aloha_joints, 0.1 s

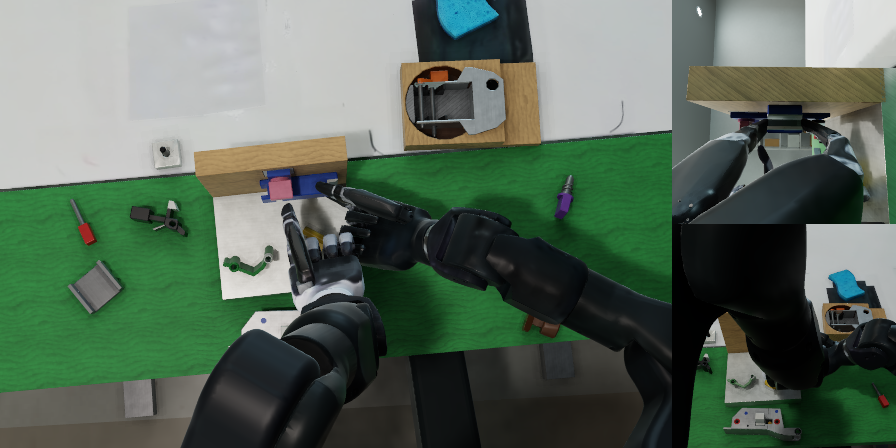R joints -59 -31 62 4 156 5 -53, 495 26 99, 45 89 1, 1 1 -100, 28, tips 6 95 173, 8 142 187, -6 94 121, -25 98 124, -43 98 120. L joints -128 0 -143 -13 56 -19 -15, 464 69 141, 94 32 -8, -9 3 -100, 19, tips 4 119 162, 5 163 167, 14 113 108, 34 116 106, 51 119 104. Camera 306 23 1218, 13 -1 -99, -5 -100 0
[-2.235, -0.004, -2.503, -0.225, 0.970, -0.335, -0.269, 0.20, 0.004, 0.119, 0.162, 0.005, 0.163, 0.167, 0.014, 0.113, 0.108, 0.034, 0.116, 0.106, 0.051, 0.119, 0.104, -1.023, -0.540, 1.077, 0.077, 2.728, 0.091, -0.922, 0.31, 0.006, 0.095, 0.173, 0.008, 0.142, 0.187, -0.006, 0.094, 0.121, -0.025, 0.098, 0.124, -0.043, 0.098, 0.120]

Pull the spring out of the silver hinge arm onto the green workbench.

[-2.243, -0.014, -2.493, -0.241, 0.955, -0.326, -0.287, 0.28, 0.004, 0.120, 0.162, 0.005, 0.163, 0.167, 0.014, 0.113, 0.108, 0.034, 0.116, 0.106, 0.051, 0.119, 0.104, -1.019, -0.542, 1.079, 0.081, 2.725, 0.096, -0.918, 0.00, 0.007, 0.094, 0.173, 0.008, 0.141, 0.187, -0.006, 0.094, 0.121, -0.025, 0.098, 0.124, -0.043, 0.098, 0.120]
